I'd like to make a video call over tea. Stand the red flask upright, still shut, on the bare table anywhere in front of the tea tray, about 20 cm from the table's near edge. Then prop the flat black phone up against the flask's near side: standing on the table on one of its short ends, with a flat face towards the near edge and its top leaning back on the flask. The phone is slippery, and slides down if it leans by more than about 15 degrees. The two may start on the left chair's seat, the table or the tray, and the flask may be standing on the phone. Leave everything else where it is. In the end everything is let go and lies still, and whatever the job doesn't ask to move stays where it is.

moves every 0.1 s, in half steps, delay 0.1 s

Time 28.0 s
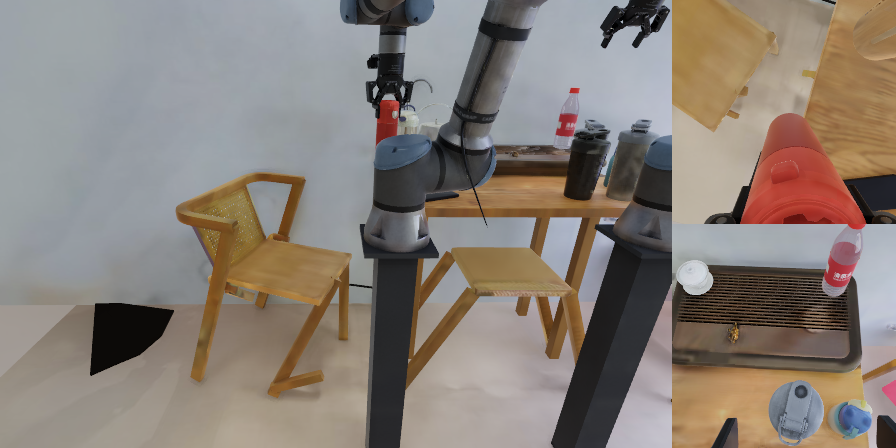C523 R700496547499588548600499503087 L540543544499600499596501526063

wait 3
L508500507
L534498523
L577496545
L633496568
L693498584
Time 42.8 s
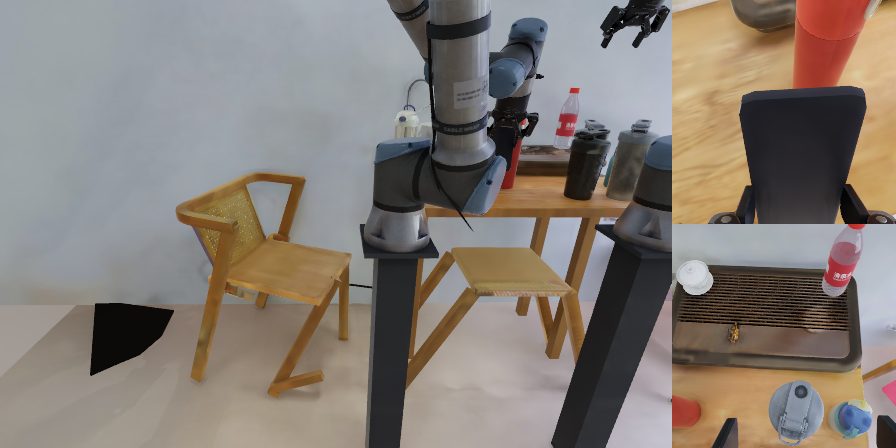C523 R700496547499588548600499503087 L619556517515585550595501470060

L553456494527478491490
L536470496517486494490
L520484499510492497490
L511490500505496498490
L506494500
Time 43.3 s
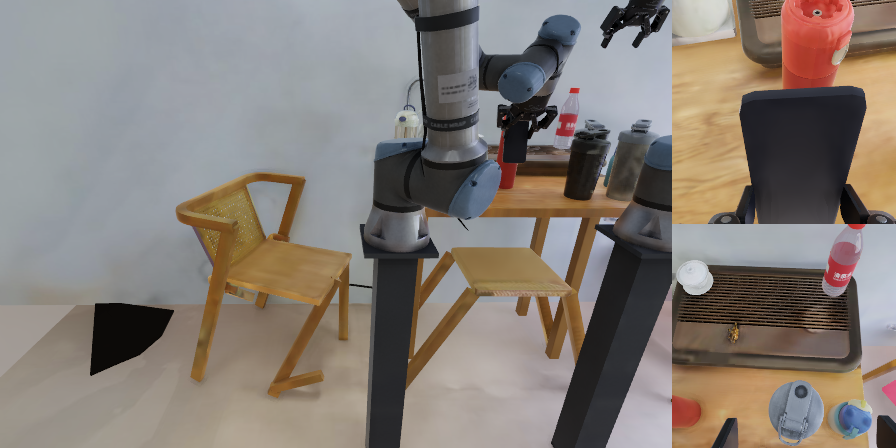C523 R700496547499588548600499503087 L625551516513579560598500479060

L504496501
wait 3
L505502508502498501490
L518516526508494501490
L534538547515488501490
L550564567522482499490
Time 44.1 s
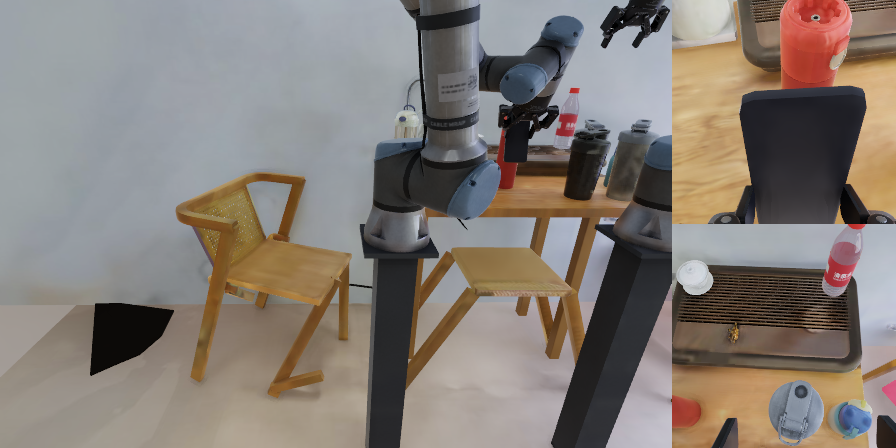C523 R700496547499588548600499503087 L627552517512577562598500481060

L558590579529476498490
L558608579533474497490
L552618568534474495490
L540614553532476495490
L527592536525480494490
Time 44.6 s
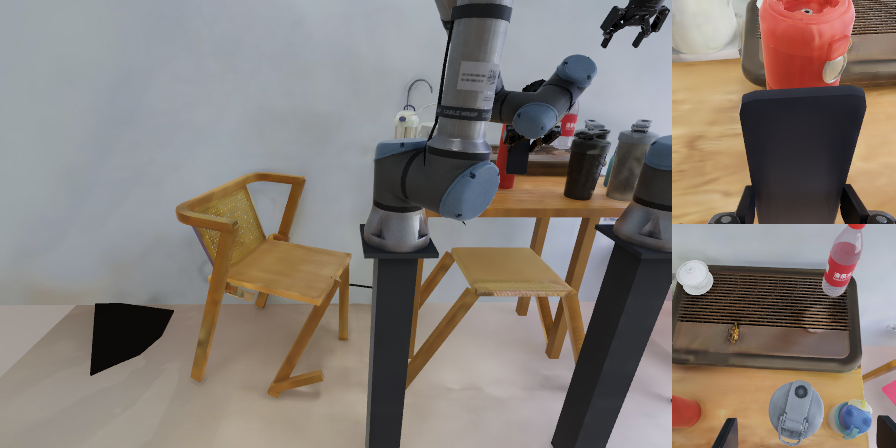C523 R700496547499588548600499503087 L635566529504567574600501494060

L516564521517486495490
L507538511510492497490
L502520505504496500490
L501510503
L502504501
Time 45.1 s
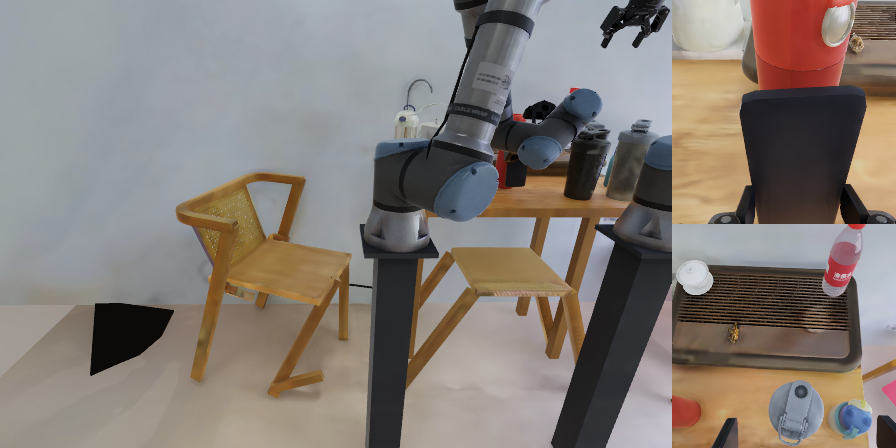C523 R700496547499588548600499503087 L637574531501561579600500499060

hold
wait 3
L499504502
L499504504
L500510511
L500514517
